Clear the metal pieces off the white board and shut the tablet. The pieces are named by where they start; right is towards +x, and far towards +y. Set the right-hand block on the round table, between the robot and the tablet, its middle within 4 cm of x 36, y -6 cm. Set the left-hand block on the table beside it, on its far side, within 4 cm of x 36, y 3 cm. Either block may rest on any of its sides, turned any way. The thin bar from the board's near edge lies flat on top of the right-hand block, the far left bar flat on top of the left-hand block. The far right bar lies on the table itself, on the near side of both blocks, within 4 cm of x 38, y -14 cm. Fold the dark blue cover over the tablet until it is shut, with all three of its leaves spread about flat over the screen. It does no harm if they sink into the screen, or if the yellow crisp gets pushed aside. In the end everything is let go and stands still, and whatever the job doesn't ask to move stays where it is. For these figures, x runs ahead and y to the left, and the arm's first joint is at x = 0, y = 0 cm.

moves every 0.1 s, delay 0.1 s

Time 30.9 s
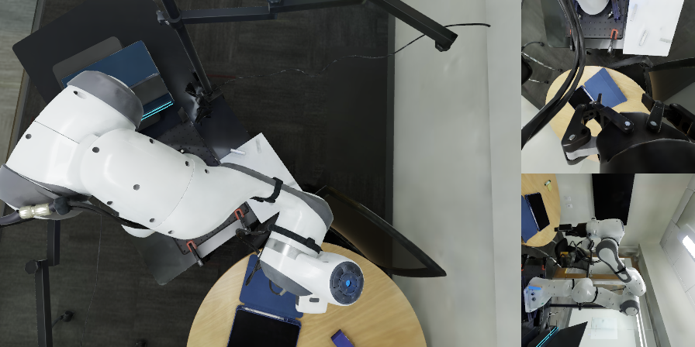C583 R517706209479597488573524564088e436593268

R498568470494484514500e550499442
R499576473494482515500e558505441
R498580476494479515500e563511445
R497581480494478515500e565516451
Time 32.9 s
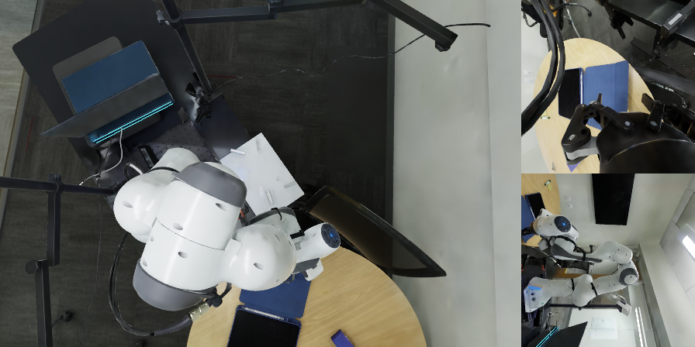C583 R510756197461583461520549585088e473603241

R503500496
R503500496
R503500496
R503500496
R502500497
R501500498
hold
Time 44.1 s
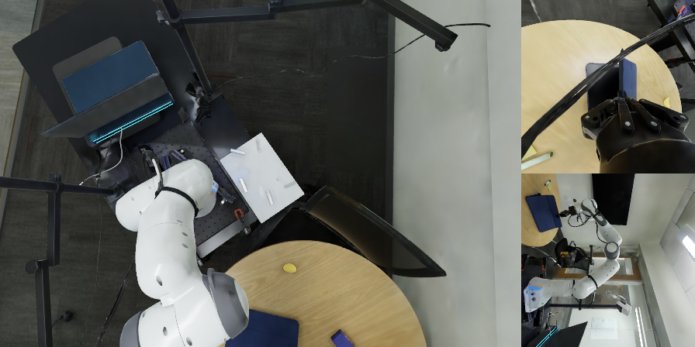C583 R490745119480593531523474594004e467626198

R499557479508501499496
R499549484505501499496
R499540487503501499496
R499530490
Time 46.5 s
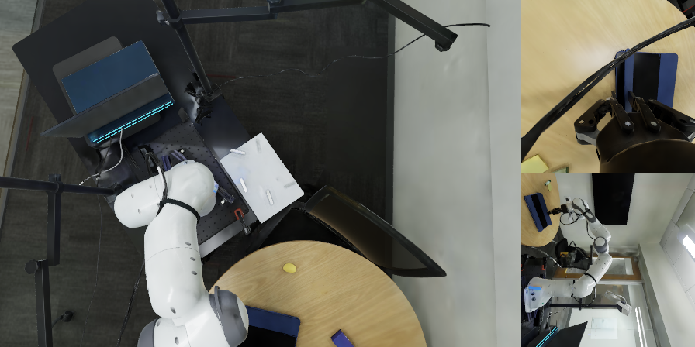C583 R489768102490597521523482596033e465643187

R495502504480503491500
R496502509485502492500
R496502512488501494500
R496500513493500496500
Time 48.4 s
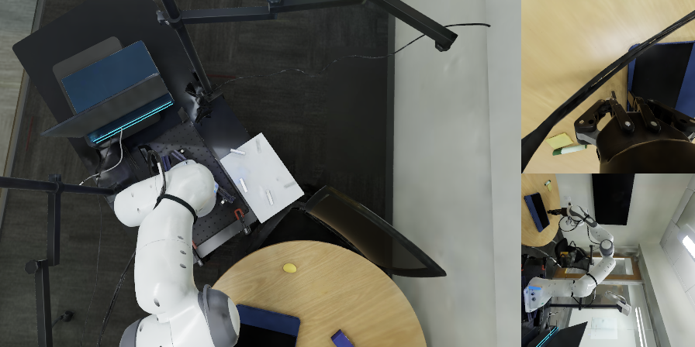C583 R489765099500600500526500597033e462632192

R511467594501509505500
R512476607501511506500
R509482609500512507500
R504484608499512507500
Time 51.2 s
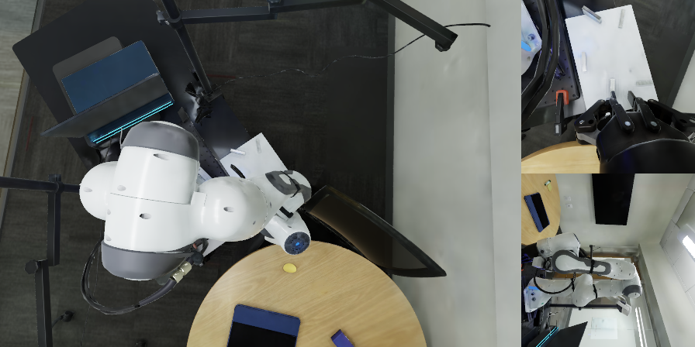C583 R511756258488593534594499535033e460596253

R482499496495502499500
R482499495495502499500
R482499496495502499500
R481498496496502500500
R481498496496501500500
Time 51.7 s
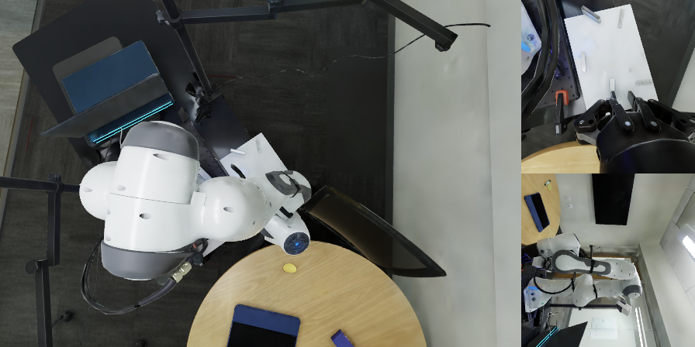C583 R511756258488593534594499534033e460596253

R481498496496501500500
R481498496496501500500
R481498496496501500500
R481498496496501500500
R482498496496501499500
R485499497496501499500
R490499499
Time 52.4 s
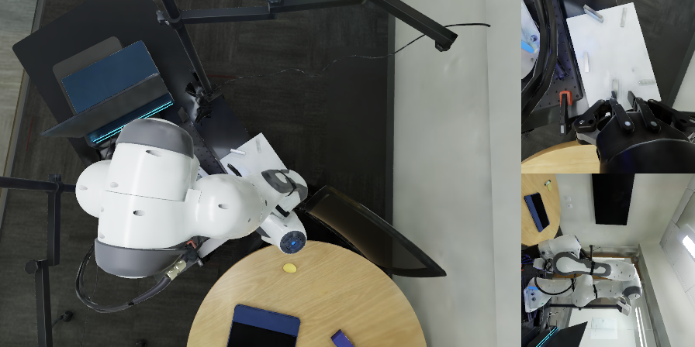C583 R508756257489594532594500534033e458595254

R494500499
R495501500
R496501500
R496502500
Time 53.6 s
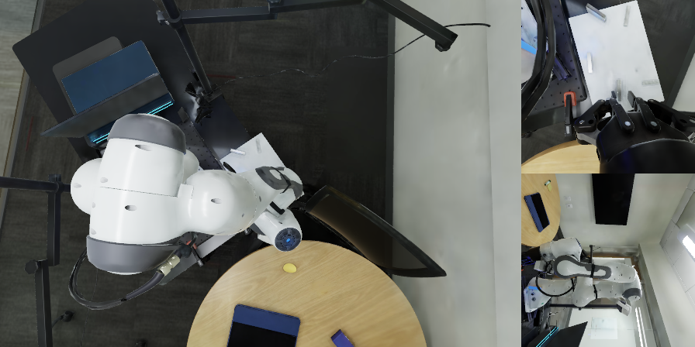C583 R506756257490595530594500533033e456595255

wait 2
R500504502
R499509504
R498517507501499500500
R497524509
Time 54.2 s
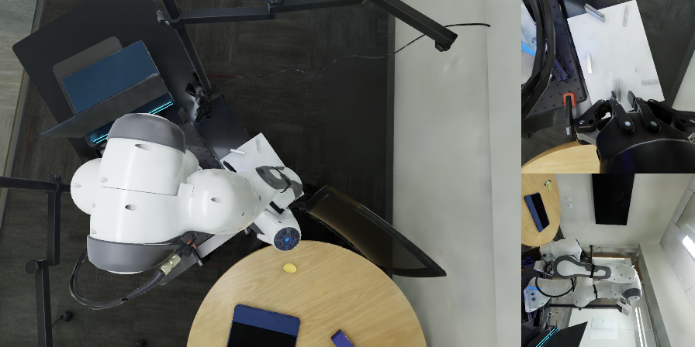C583 R506756257491595530595499531033e456595255

R497526508501497501500
R497525507501496502500
R500519506501496501500
R504513505502497500500
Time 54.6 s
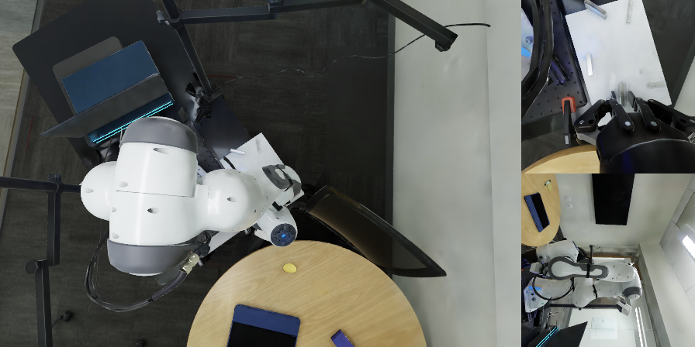C583 R504761259490595529595501532033e461596255

R506509504502497500500
R506507504502497500500
R506506503
R506506503
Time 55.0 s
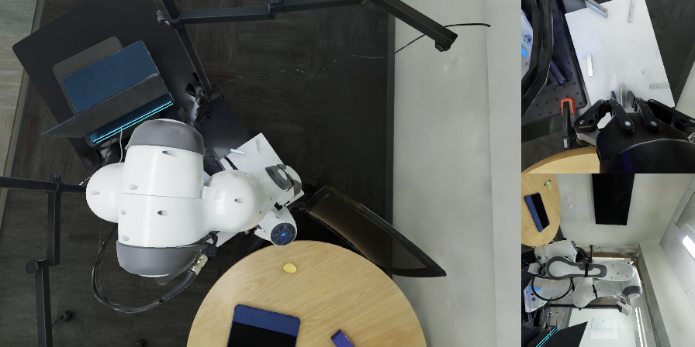C583 R504762259490595530595500532033e463597254

R506506503
R505506503
R505506503
R505506503
R505506503
R505506503
R504506503
R503505502
R502504500
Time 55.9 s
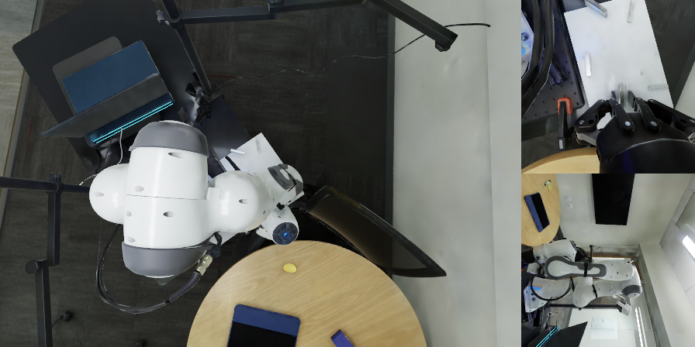C583 R505763260489595530594500534033e465597254

R501502499
R500501498
R500500498
R500500498
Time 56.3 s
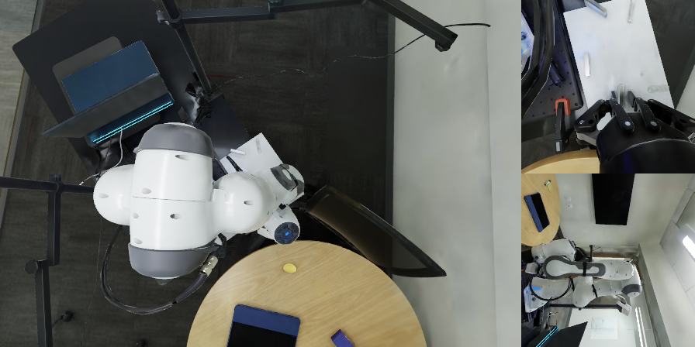C583 R505764260488594531594500534033e466598253

R500499498
R500499498
R500499498
R500499497
R500499497
R500499498
R500499498
hold
R500499498500501499467
R500499498500501499467
R500499498500501500470
R500500499500500500480
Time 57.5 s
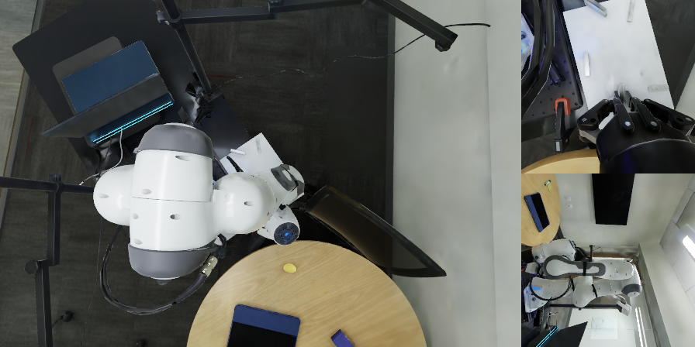C583 R505764260489594531594500534011e466598253

R500500499500500500490
R500500499500500500490
R500500499500500500490
hold
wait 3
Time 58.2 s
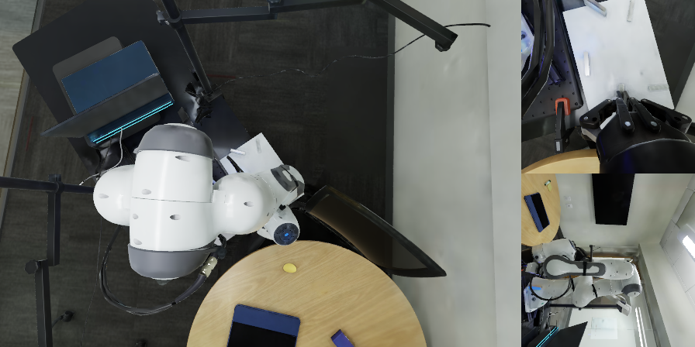C583 R505763260489594531594500534010e466598253

R500493499
R500486498
R502472486500501500490
R504459474
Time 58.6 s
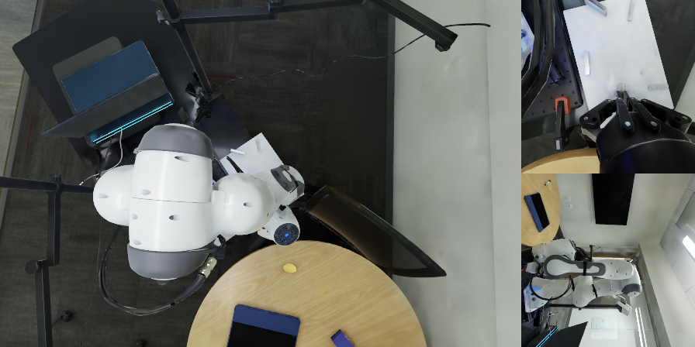C583 R506763259489595530594500535010e464597253

R505461449501506501490
R505468430501509501490
R499479417502510501490
R494488413502511502490
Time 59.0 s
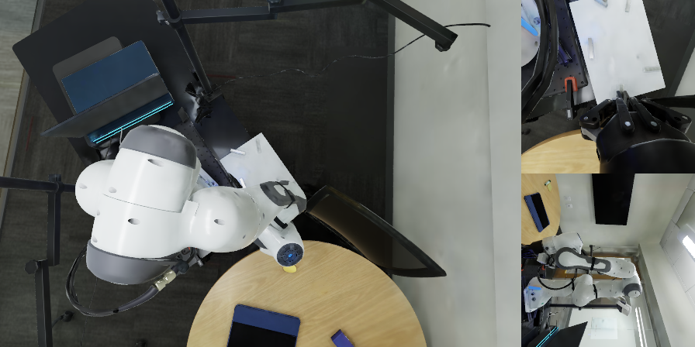C583 R509755244491595530595499531010e457595251

R486495413503509502490
R480500415503508503490
R472504418503507503490
R465507420503507503490
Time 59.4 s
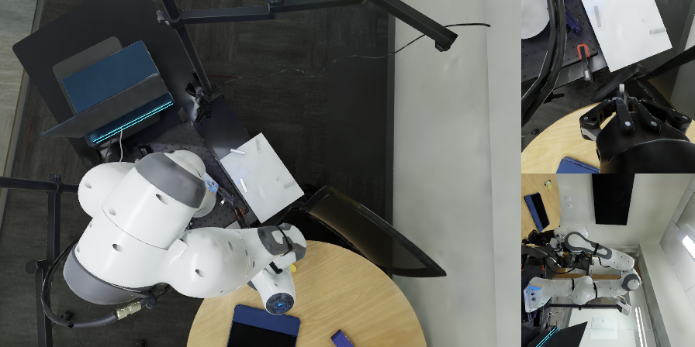C583 R504753213496595531598498520010e456596241

R457509425503507503490
R451510428503507503490
R444512433503506502490
R441513437502506502490
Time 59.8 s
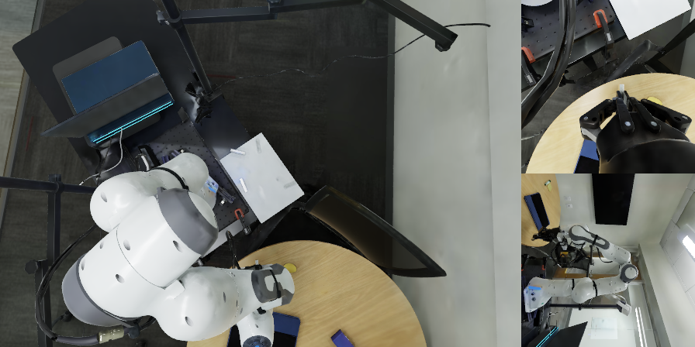C583 R491756190498595531599498511010e458600231

R449523451502504502490
R458532463502503502490
R476535479502501502490
R490535489
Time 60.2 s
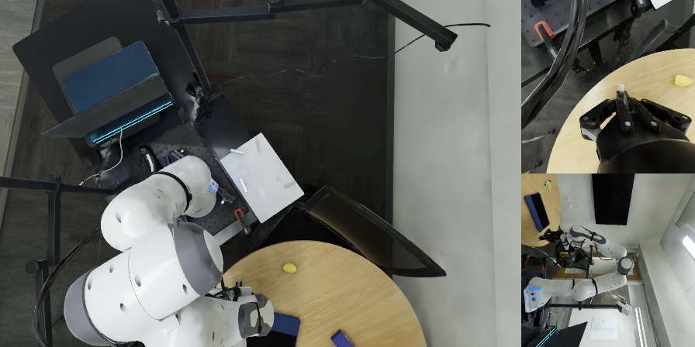C583 R476763176499595532600499506010e459604221

R500527495
R505519497
R507512497
R506508497
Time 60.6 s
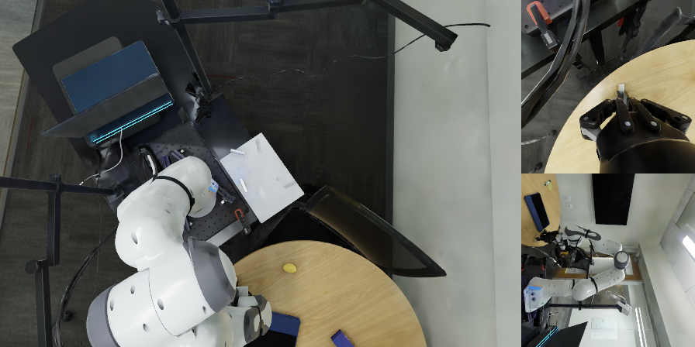C583 R474771176497595532600501507010e462609215

R505504497
R504502498
R504500498
R504500498
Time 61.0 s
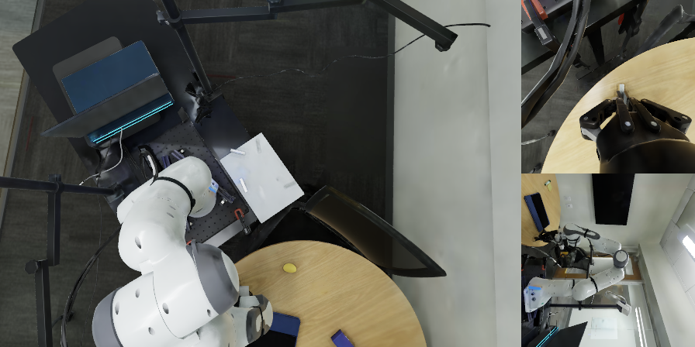C583 R475772175497595532600501507010e463610214

R504500498
R504500498
R504500499
R503500499
R502500500
hold
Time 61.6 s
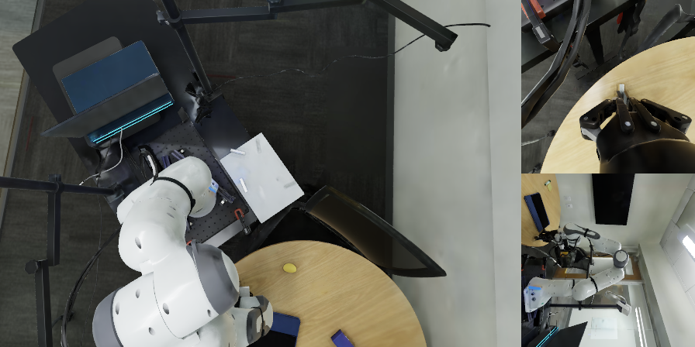C583 R475772175498595532600500506010e463610214

hold
R501500500500500500523
R501500500500500500523
R501500500500500500522
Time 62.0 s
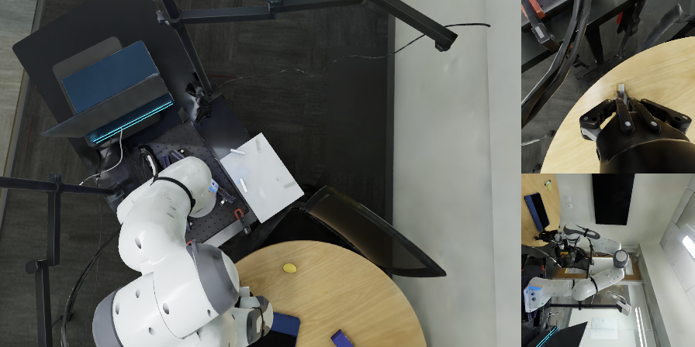C583 R475772175498595532600500506015e463610214

R501500500500500500514
hold
hold
hold
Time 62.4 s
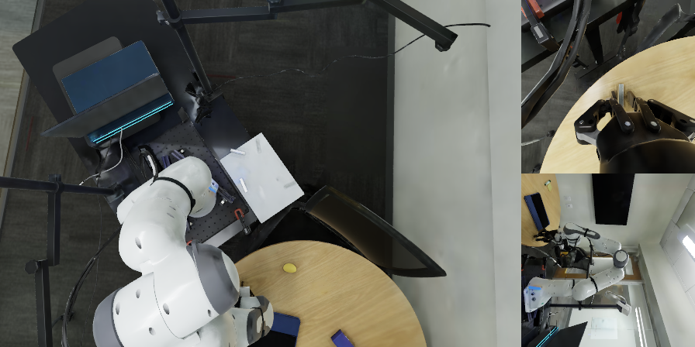C583 R476772175498595532600500506033e463610214

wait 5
R500493500
R500485500
R502466504500499500500
R504448509501498501500
R516446534501492501500
R527451558501488502500
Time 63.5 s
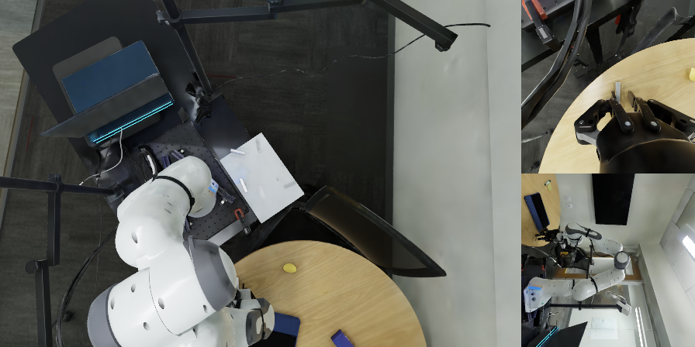C583 R478767174499595532600499508033e462608217

R533463581501483502500
R535474594501481503500
R530481599501479503500
R524484596499478503500
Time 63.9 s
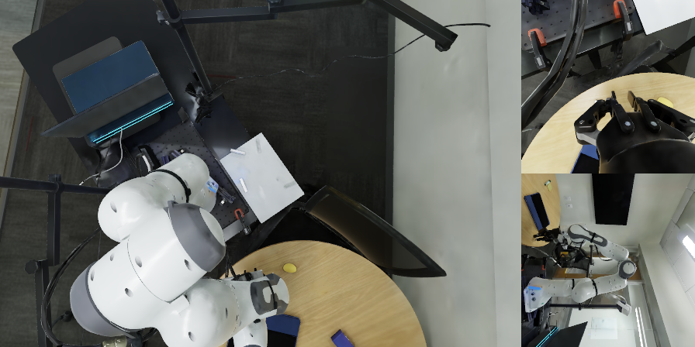C583 R490758194494594533597498526033e459600230

R517486594498477502500
R512487591497477501500
R506488591496476501500
R501489592496476500500
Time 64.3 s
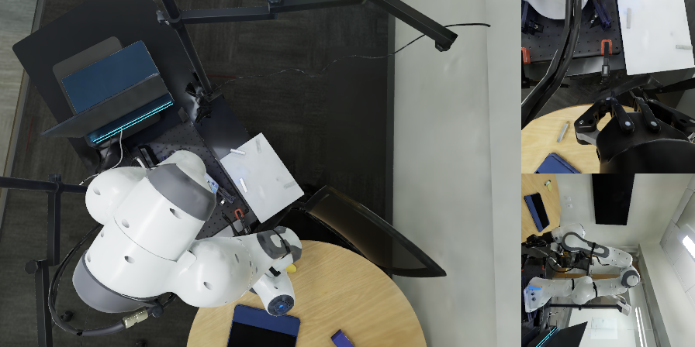C583 R499756222484593532587498550033e459597242

R495491592497476500500
R489492592497476499500
R481493589496476499500
R475494587496476499500
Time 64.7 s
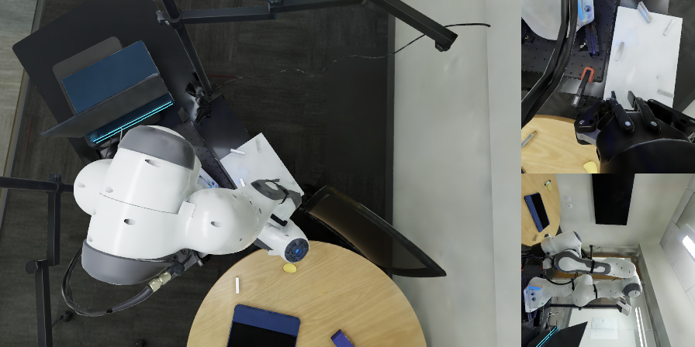C583 R499755255475593526567498574033e456595254

R468496584496477498500
R463497581496477498500
R457498576496477498500
R454499571496477497500
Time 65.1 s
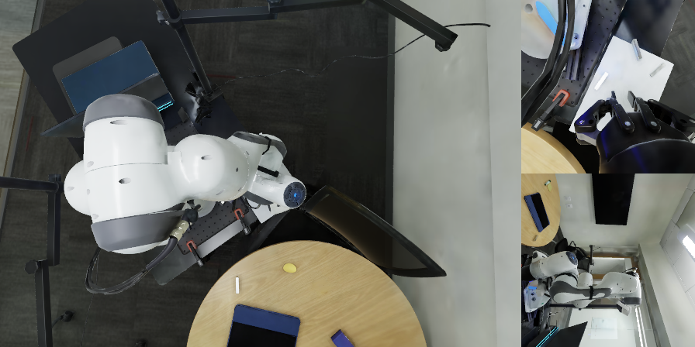C583 R492755279470593519548498588033e452594263

R457500559496481497500
R461500548496484497500
R471500530496489497500
R479500517497494497500
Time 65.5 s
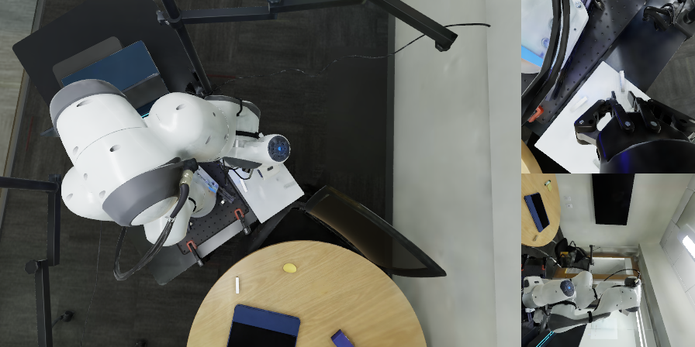C583 R479756300468594511527498596033e447594269

R489499505497498498500
R494499498
R497499494497502499500
R498499494497502499500
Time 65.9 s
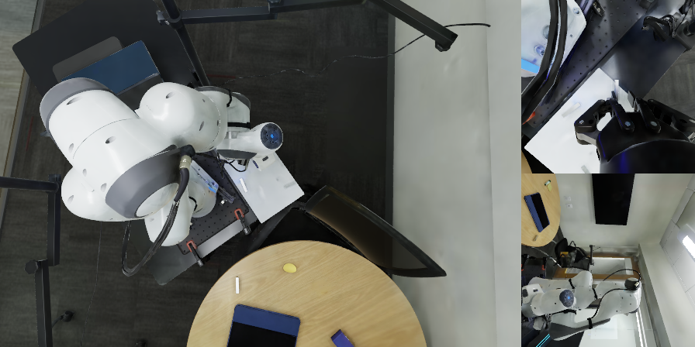C583 R476756305468594509522498598033e446594271

R498499494497502499500
R498499494497502499500
R498499494497502499500
R498499494497502499500
R498499494498501498500
R498499494
R499498495
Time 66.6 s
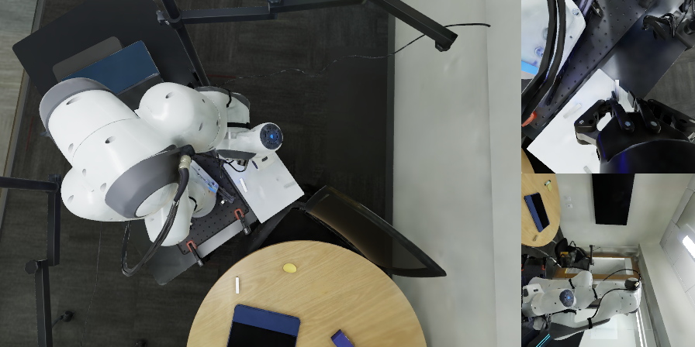C583 R475756304468594509523499597033e445594271

R499498497
R500498498
R500498498
R500499499
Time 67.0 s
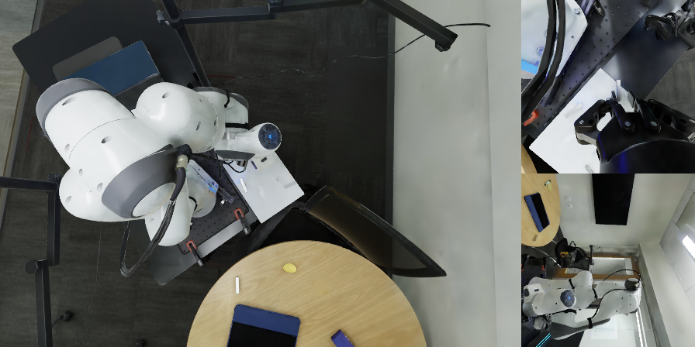C583 R475756303469595508523499597033e444594271

hold
hold
hold
hold
R499499499
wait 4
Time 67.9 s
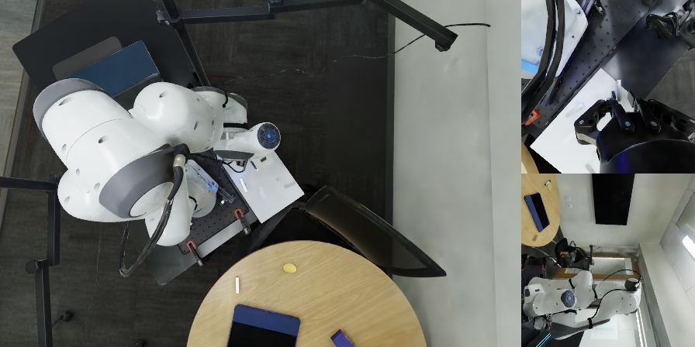C583 R475756303469595508523500597033e444594271

hold
hold
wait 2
R498504500
R497509501
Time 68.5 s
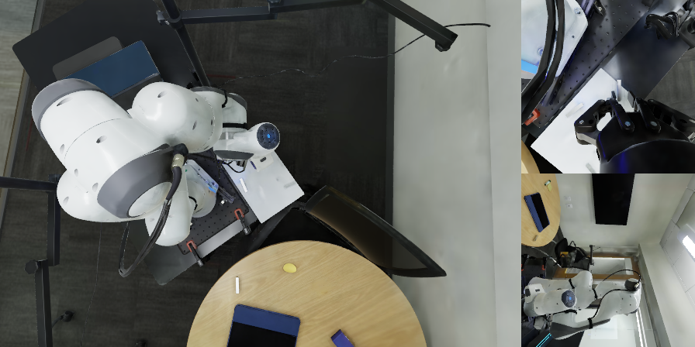C583 R475756303470595508523500597033e443594271

R494517501
R491524502
R491525503
R491523504501499503500
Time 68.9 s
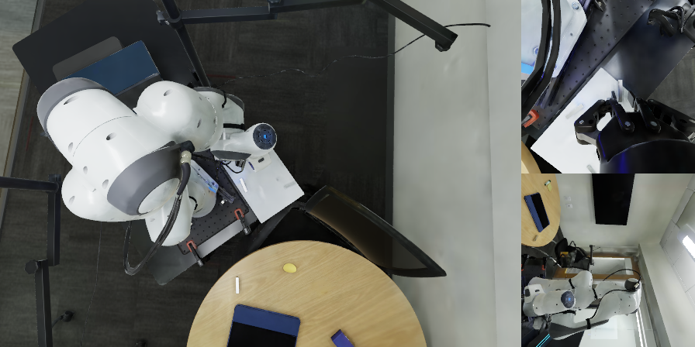C583 R474759303472596507524500597033e447594272

R494517505501499503500
R497511506502499503500
R499507507502498503500
R501505507502498502500
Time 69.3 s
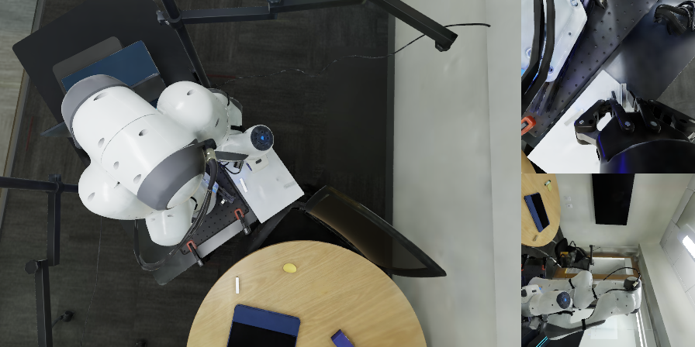C583 R472762302471595506524501597033e453596273

R502505507502498502500
R501505506502498502500
R501505506502498502500
R501505506502498502500
R501504506502498502500
R502504506502498502500
R502504505502498502500
R501504504
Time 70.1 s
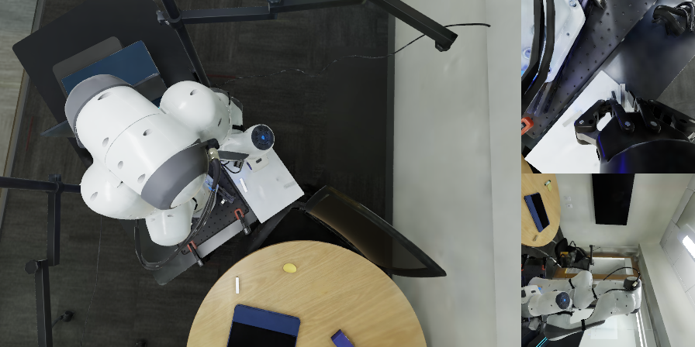C583 R472763303470595507524501597033e454596273

R501504503
R502503502
R502503502
R502503502
R502503502
R502503502
R502503502
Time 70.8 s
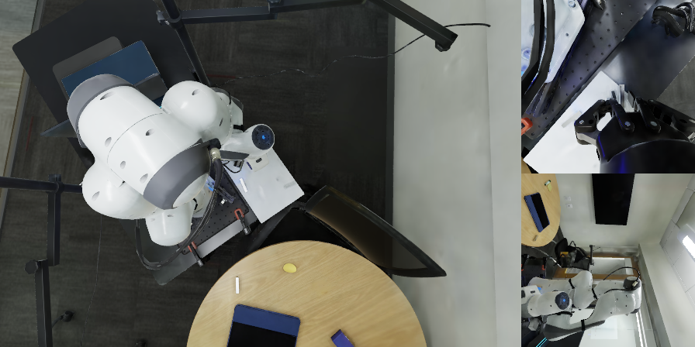C583 R472763303470595507524501597033e455596273

R502503502
R502503501
R502502500
R502501499
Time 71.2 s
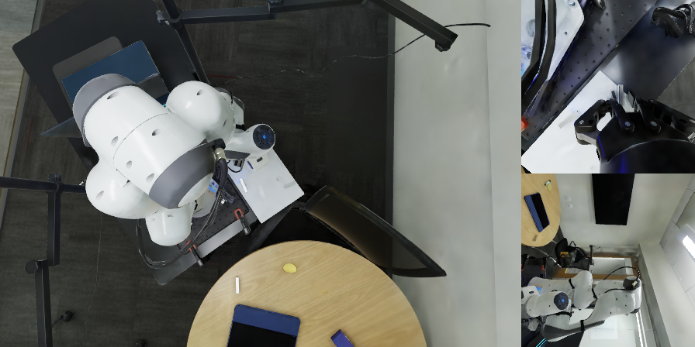C583 R472764304469595507523500597033e457597274

R502500498
R502499498
R502499497
R502499497
R502499496
R503499495
R503499495
R503499495
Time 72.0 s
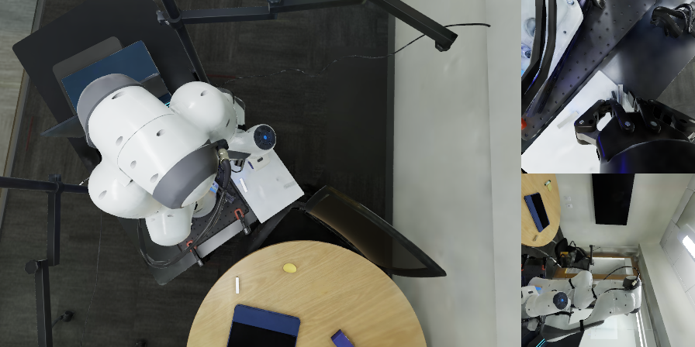C583 R472764304469595508523500597033e457597274

R502499496
R502499496
R501499496500500500467
R501499496500500500467
